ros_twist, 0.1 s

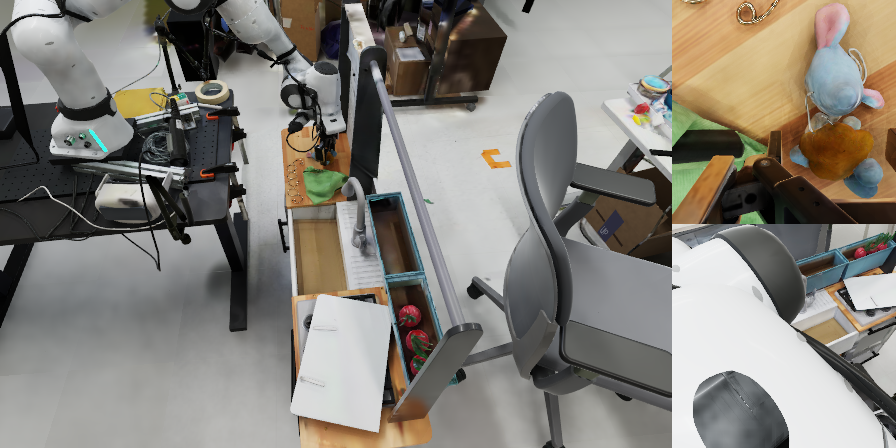R 646 77 181, 0 0 -100, 47 88 0, 70. Camera 585 -971 1160, 5 61 -79, 100 -8 0

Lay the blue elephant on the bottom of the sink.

twist: {linear: {x: -0.003, y: 0.004, z: 0.005}, angular: {x: 0.00, y: 0.00, z: 0.00}}
gripper: {position: 0.070}
